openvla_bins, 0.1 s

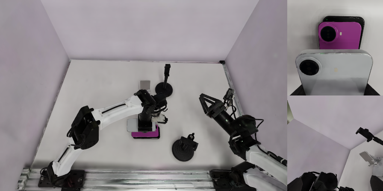R 254 11 723, -62 -73 29, 28 15 95, 94. L 6 151 866, -1 54 84, 2 84 -54, 71. Camera 888, 1 -55 -84

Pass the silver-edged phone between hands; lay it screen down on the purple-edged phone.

128 128 128 128 128 128 253 128 129 129 128 127 129 80
